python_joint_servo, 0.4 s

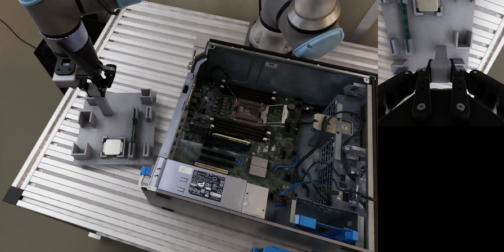R joints 31 -74 101 -117 -90 -254, 407 -416 143, 0 1 -100, 25 -97 0, 28. Camera 727 -98 715, -44 -11 -89, -25 97 0
arm.servo_j([0.542, -1.295, 1.765, -2.047, -1.572, -4.438])
arm.gripper.move(0.028)

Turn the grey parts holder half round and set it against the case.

arm.servo_j([0.549, -1.273, 1.734, -2.037, -1.574, -5.013])
arm.gripper.move(0.000)
